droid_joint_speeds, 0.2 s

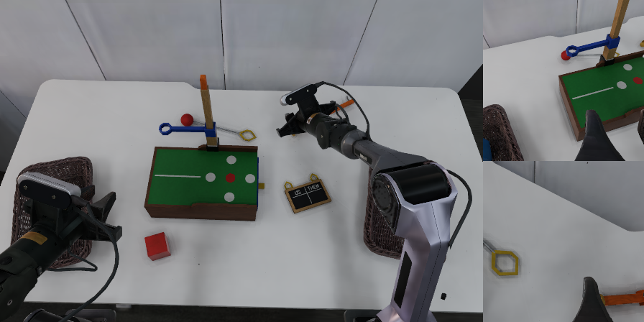R joints 13 121 -77 3 -1 -20, 542 -175 130, 72 21 -66, 42 -89 18, 43. L joints -18 34 -30 -1 31 1, 220 233 318, 81 -26 -53, -31 -95 0, 35. Camera -20 -15 884, 48 -1 -88, -1 -100 1

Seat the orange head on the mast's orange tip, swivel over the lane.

[-0.48, 0.42, -0.86, 0.78, 1.14, -1.01, 0.56, 0.00, 0.00, 0.00, 0.00, 0.00, 0.00, 0.66]
